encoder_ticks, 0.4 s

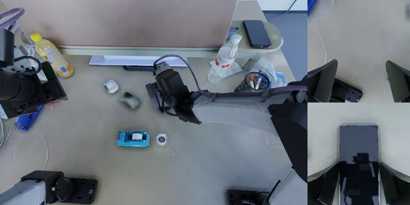R joints 45 115 61 14 14 10, 369 10 22, 70 36 -62, 47 -88 2, 72. L joints 1 64 63 -61 -15 -25, 233 344 185, 44 26 -86, 50 -87 -1, 87. Camera 55 5 554, 46 6 -89, 6 -100 -3
2558,3356,2745,2208,2207,2158,72,2062,2776,2763,1349,1882,1765,87

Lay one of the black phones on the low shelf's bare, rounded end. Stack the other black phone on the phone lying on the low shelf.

2557,3322,2771,2166,2205,2156,60,2062,2776,2763,1349,1882,1765,87
